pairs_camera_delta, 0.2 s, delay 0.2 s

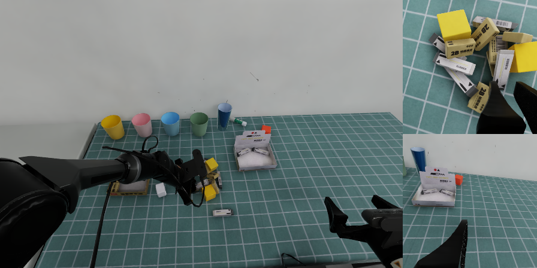R 360 162 429, 7 -47 88, 99 -8 -12, 100. L -26 173 602, 40 47 79, 27 76 -59, 27. Camera 603, 1 -66 -75

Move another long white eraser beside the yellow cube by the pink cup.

R: position x=+0 y=+0 z=+0 rotation rx=+0.0 ry=+0.0 rz=+0.0 | L: position x=+7 y=+2 z=+12 rotation rx=+1.0 ry=+0.0 rz=+0.7 grip=-1
